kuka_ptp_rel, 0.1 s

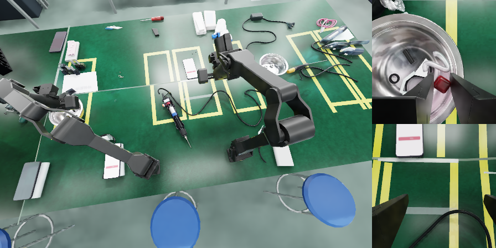R joints 8 88 65 -38 3 6, 375 -158 134, 50 1 -87, 2 -100 0, 86. L joints 53 136 127 -68 16 52, 350 579 87, 35 -1 -94, -2 -100 0, 14. Camera -39 39 659, 34 -4 -94, -15 -99 -1

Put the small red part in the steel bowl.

R: GRIP(86.0)
L: PTP_REL {A1 0.54, A2 1.04, A3 -1.60, A4 3.04, A5 -0.31, A6 -0.91}
L: GRIP(0.0)
